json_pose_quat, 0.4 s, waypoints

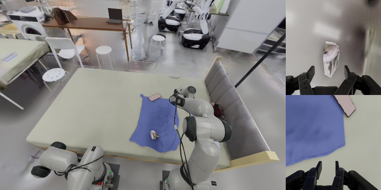R 709 -340 677, 37 2 -93, 92 -9 37, 35. L 31 644 86, 28 30 -91, 91 23 35, 73. Camera -57 -1 1655, 63 4 -77, 10 -99 3
{"right": {"position": [0.709, -0.340, 0.677], "rotation": [0.122, 0.724, 0.663, 0.147], "gripper": 0.035}, "left": {"position": [0.031, 0.644, 0.086], "rotation": [0.021, 0.585, 0.784, 0.209], "gripper": 0.073}}

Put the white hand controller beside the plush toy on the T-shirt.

{"left": {"position": [0.040, 0.656, 0.069], "rotation": [0.023, 0.585, 0.783, 0.209], "gripper": 0.074}}
